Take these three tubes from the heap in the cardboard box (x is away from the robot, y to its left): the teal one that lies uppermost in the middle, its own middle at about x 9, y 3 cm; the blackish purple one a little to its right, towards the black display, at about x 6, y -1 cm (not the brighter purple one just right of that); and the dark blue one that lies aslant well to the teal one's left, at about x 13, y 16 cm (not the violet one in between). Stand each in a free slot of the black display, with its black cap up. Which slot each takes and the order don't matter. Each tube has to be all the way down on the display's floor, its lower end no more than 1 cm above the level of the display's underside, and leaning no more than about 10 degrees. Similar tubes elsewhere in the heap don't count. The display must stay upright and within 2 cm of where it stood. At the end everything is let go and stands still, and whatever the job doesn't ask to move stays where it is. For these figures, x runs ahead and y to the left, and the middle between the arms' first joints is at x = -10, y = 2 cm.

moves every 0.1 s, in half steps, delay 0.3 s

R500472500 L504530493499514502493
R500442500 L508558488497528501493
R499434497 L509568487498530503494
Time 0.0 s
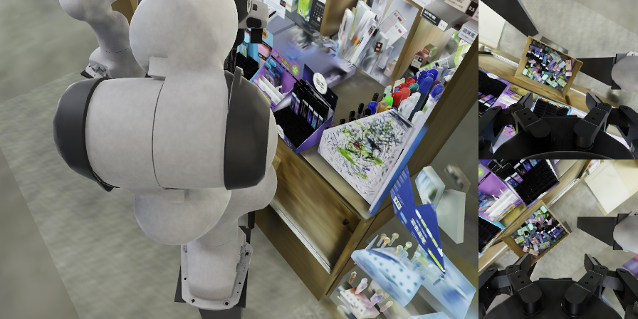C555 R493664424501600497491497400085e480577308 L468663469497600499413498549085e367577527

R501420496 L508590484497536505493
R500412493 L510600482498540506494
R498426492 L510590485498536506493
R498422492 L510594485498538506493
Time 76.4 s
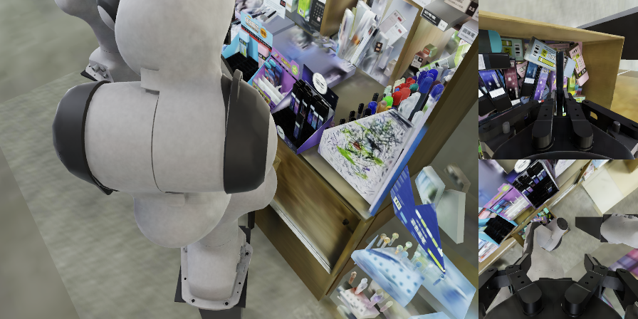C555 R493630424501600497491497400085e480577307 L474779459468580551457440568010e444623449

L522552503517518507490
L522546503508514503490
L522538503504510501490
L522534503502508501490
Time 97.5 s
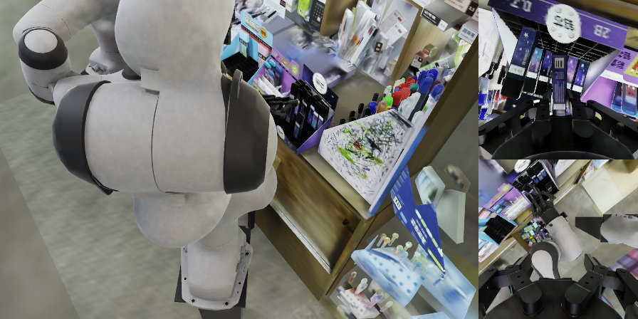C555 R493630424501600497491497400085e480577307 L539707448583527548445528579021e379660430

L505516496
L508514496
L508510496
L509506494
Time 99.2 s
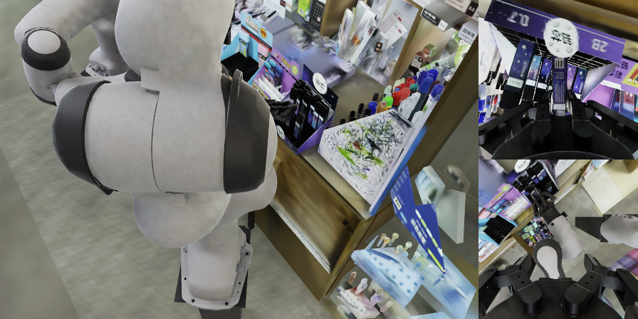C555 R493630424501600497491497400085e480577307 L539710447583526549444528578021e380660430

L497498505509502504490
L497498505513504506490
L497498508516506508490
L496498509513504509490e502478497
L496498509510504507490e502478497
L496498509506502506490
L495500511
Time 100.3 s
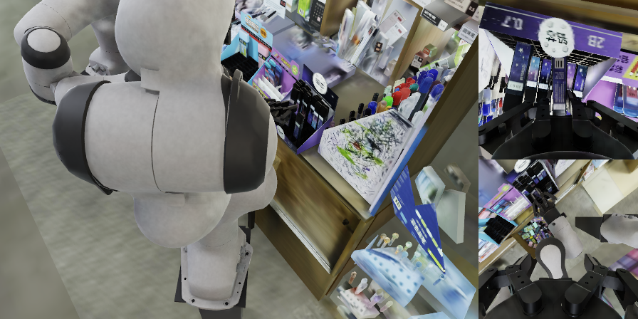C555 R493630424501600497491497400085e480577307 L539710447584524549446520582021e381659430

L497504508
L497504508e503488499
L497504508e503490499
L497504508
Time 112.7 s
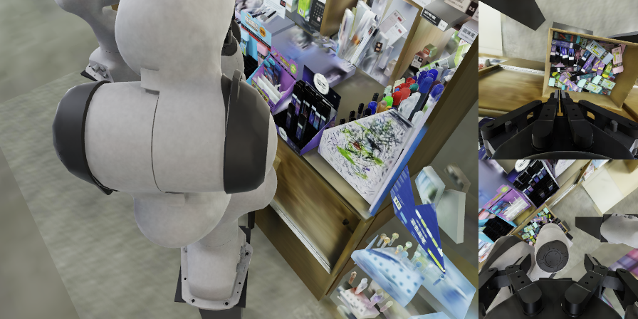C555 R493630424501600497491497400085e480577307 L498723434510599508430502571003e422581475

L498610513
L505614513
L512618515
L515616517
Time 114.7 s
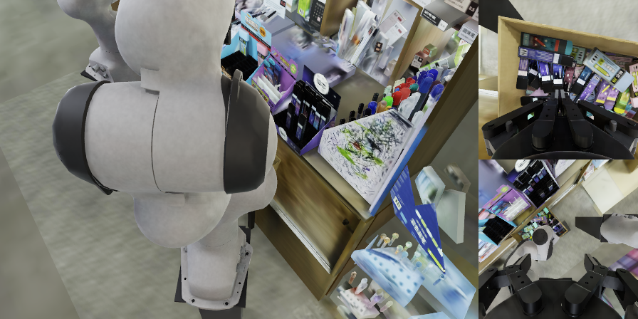C555 R493630424501600497491497400085e480577307 L486777442496600498429499571001e453614464

L524548511499494497499
L522546510
L522546507
L522546510
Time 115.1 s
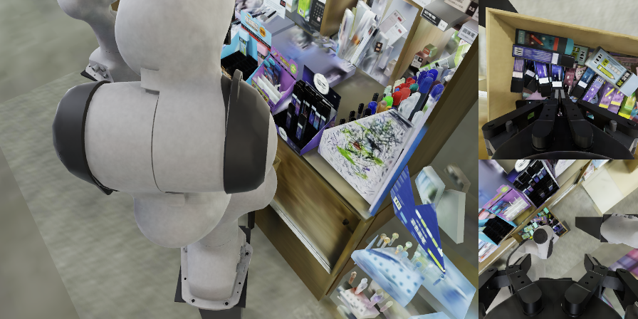C555 R493630424501600497491497400085e480577307 L486783443496600497429499570001e456619464

L522542510
L522538510
L522532507
L522528507
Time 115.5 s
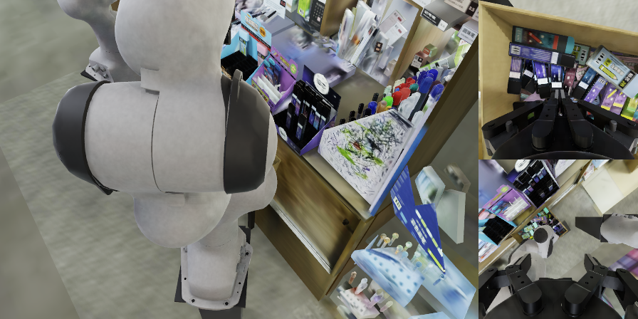C555 R493630424501600497491497400085e480577307 L486785443495600497429498570001e457621463

L522526507
L522526510
L518526510
L513520506
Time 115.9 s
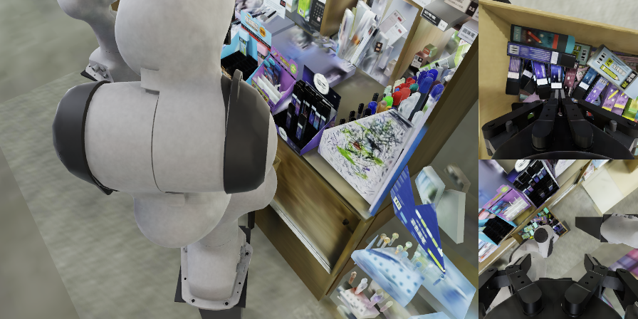C555 R493630424501600497491497400085e480577307 L486786443495600497429499570001e458623463

L506512502
L502502497
L499496494
L498492496
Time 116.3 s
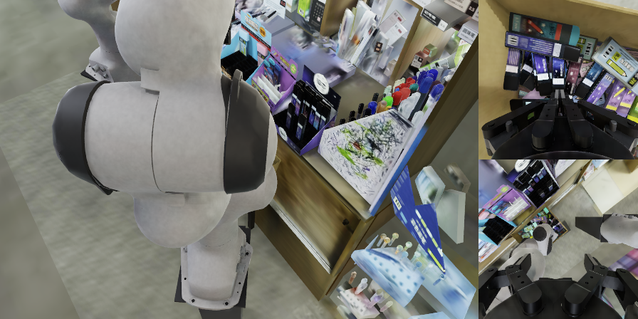C555 R493630424501600497491497400085e480577307 L488789444497600497428499569001e459625464

L498492499
L499492502
L498492503
L498492503
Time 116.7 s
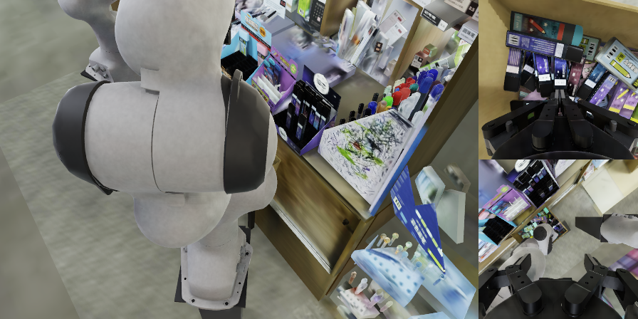C555 R493630424501600497491497400085e480577307 L489790444497600497427500569001e460627464

L498492503
L498492503
L498492503
L498494503
L497494505
L497496505
L497498505
L498498503
hold
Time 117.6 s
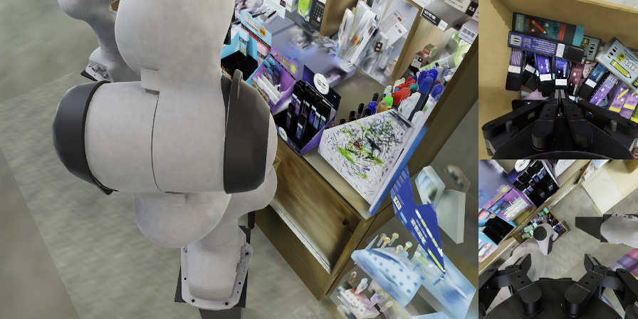C555 R493630424501600497491497400085e480577307 L489790443497600496427500569001e460626464

hold
hold
hold
hold
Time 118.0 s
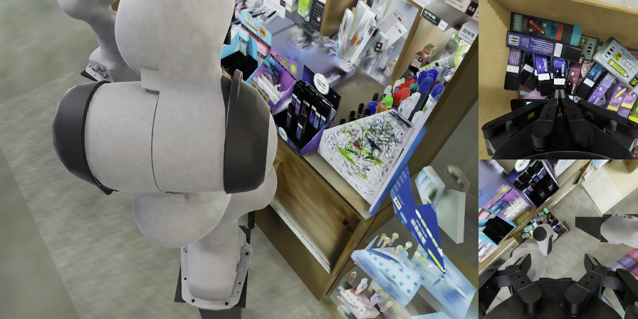C555 R493630424501600497491497400085e480577307 L489789444497600497428500569001e459626464

L498508499
L496514499
L496518499
L494524498
L494530498
L492536497
L495534497
L497532493
L501528491
L505524489
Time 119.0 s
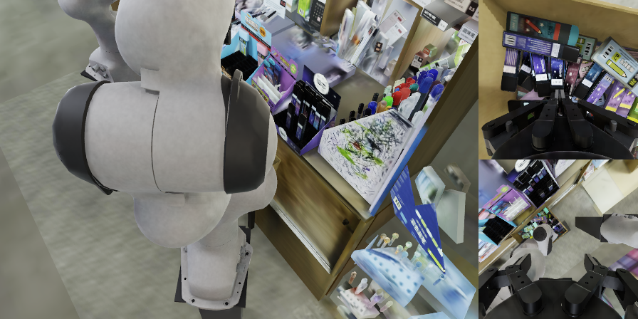C555 R493630424501600497491497400085e480577307 L488790445496600498428499569001e459626464

L506524487
L506524487
L507522490
L506518492
L503514495
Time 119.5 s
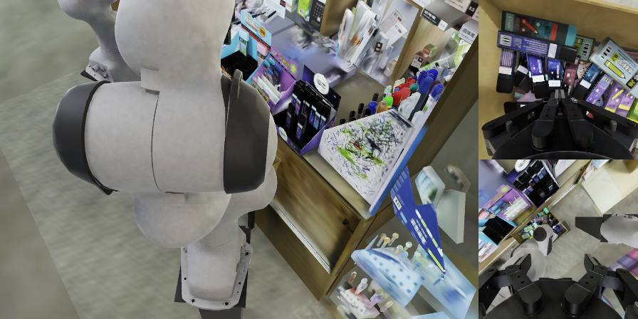C555 R493630424501600497491497400085e480577307 L487791445496600498428498569001e460627463

L503514495
L503514495
L508512506
L514512515
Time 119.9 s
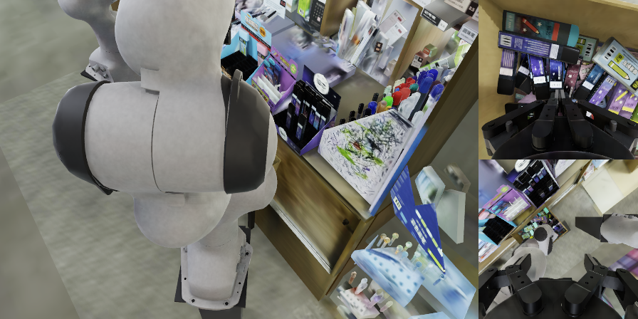C555 R493630424501600497491497400085e480577307 L487792444496600497428499569001e460628463

L519512522
L525512531
L528514538
L528512541
L523512535
L515512527
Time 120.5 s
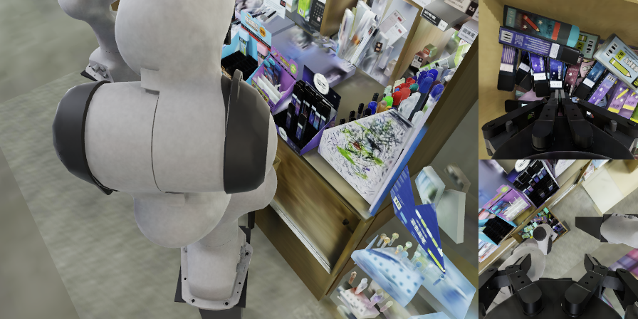C555 R493630424501600497491497400085e480577307 L489792446497600497427500568001e461628464

L508494517
L504476512
L504474505
L506470499
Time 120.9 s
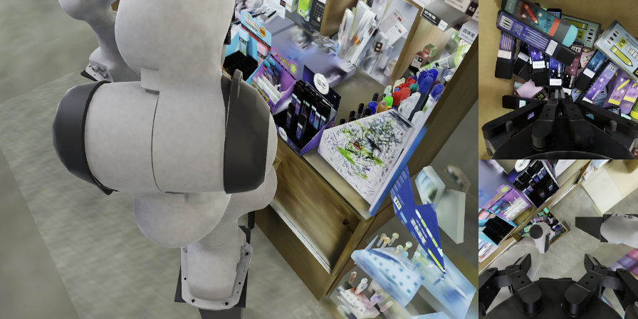C555 R493630424501600497491497400085e480577307 L491792449497600497426500567001e463628467

L506470499
L504474498499504502534
L501480496499504502534
L499482497501504503534
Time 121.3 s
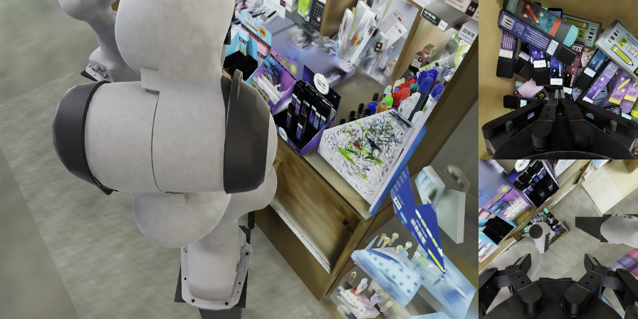C555 R493630424501600497491497400085e480577307 L492792449497600497426500568001e463628467

L498484499501504503520
L498484499501504503508
L499484502
L499484502
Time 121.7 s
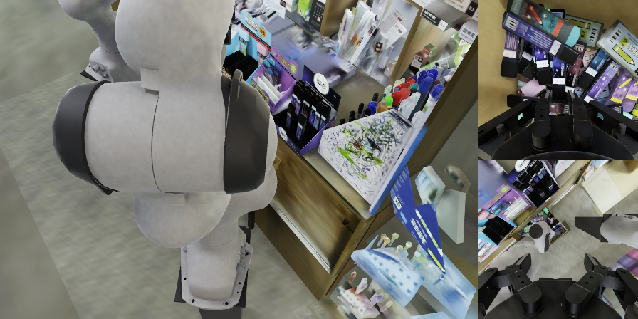C555 R493630424501600497491497400085e480577307 L493791448498600496427501568031e462628467

L499484502
L501484503
L499486504
L498488506
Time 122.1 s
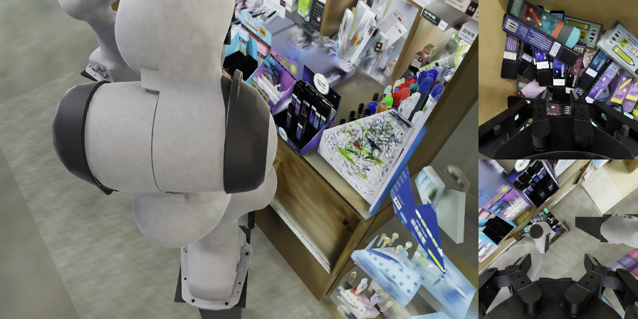C555 R493630424501600497491497400085e480577307 L492791448498600496427501569035e462627467

L494494506
L492498504
L492500504
L496500502
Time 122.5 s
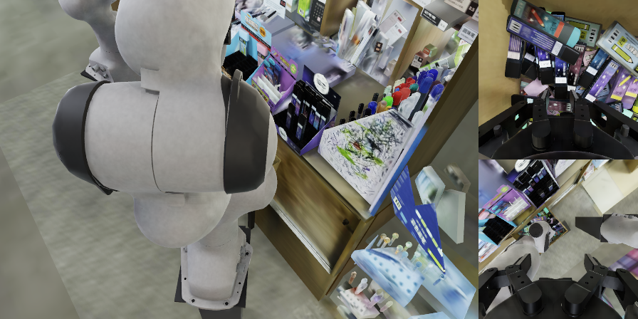C555 R493630424501600497491497400085e480577307 L493789448497600496428500570035e462626467

hold
hold
L502500497
hold
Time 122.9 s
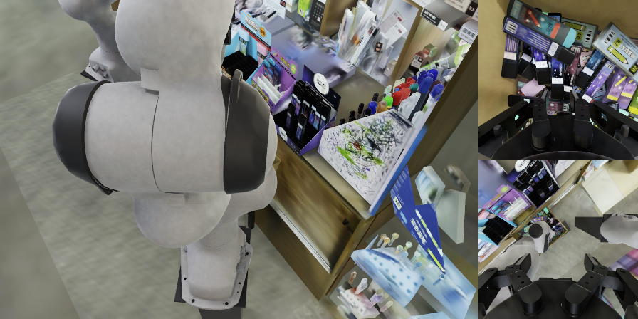C555 R493630424501600497491497400085e480577307 L492789449496600497428499569035e462625467

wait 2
L503508495
L504516493
L504516493
L504524493
L504530493
L506532494
L506538494
L507544493
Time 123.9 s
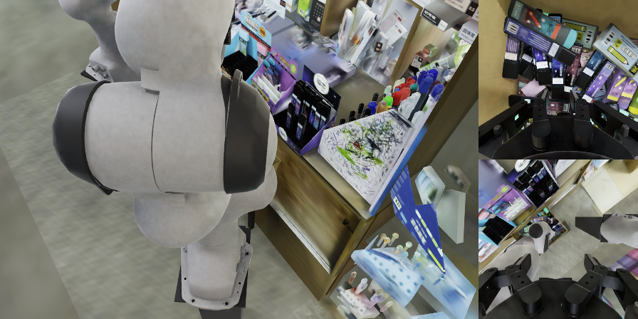C555 R493630424501600497491497400085e480577307 L492789448496600497428499569035e462625467

L510544492
L510540492
L510536492
L510530492
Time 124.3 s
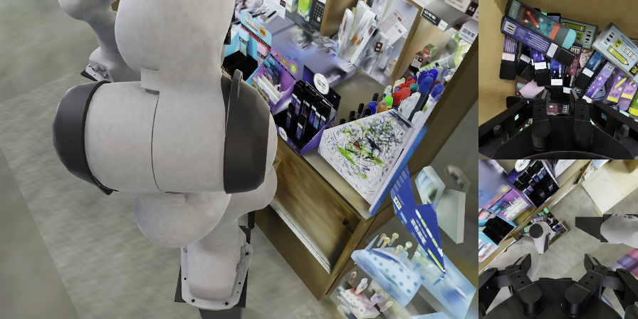C555 R493630424501600497491497400085e480577307 L492790448496600497428499569035e462626467

L510528492
L510526492
L510526492
L507524493
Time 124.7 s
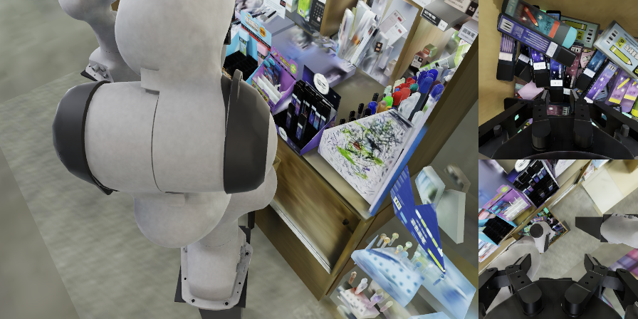C555 R493630424501600497491497400085e480577307 L492792448496600497428499569035e462628467

L506518494
L502510497
hold
hold
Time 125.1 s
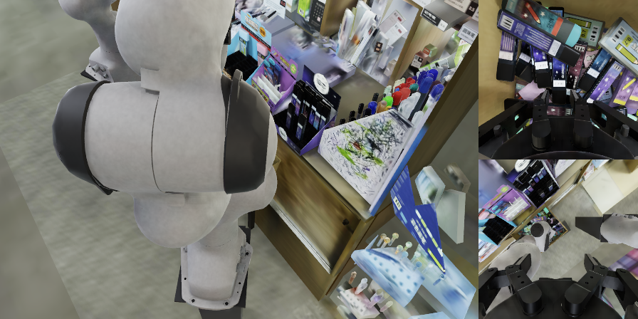C555 R493630424501600497491497400085e480577307 L493794448496600497428500569035e463630467

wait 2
L498498499
L500498500500500500465
L500498500500500500465
L501498498500500500466
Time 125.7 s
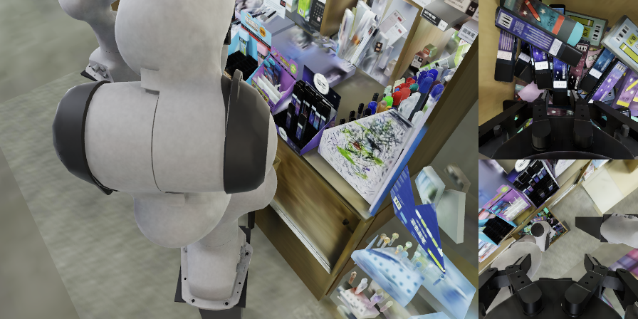C555 R493630424501600497491497400085e480577307 L493795448497600497428500569035e463631466

L502494497498500499479
L505494496498500499478
L505494496498500499478
L502494497
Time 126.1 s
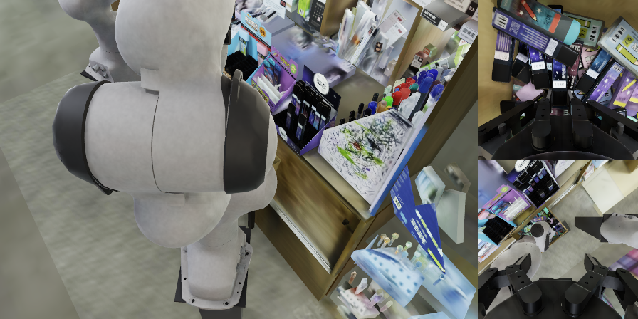C555 R493630424501600497491497400085e480577307 L492795448496600497428499569021e463631467

L501494498
L501494498
L500494500
L499494502
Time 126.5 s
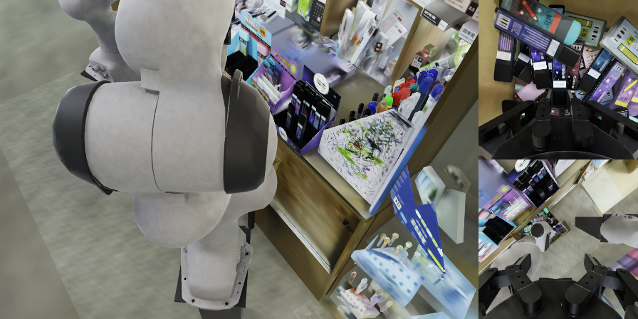C555 R493630424501600497491497400085e480577307 L492795448497600497428500569021e463631467

L499494502
L499494502
L499494502
L499494502
L499494502
L499496502
L499496502
L497496501
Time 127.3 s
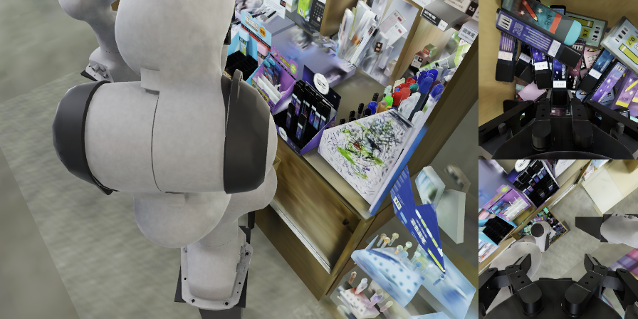C555 R493630424501600497491497400085e480577307 L493795447497600497428500569021e463631467

L497496501
L497496501
L499496502
L499496502
L499496502
L498496503
L496496502
L496498502
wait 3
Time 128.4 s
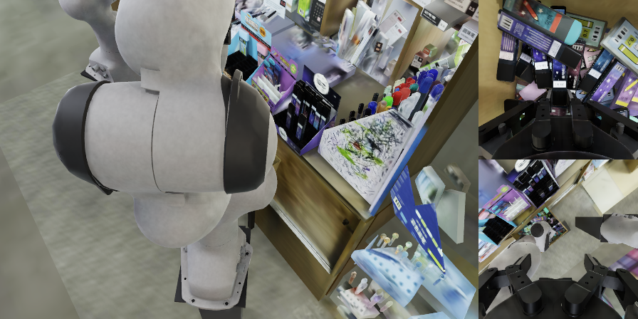C555 R493630424501600497491497400085e480577307 L493794448497600496427500569021e463631467

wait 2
L500486500511500491490
L500472500521500480490
L499458497531500472490
L497448491535500466490
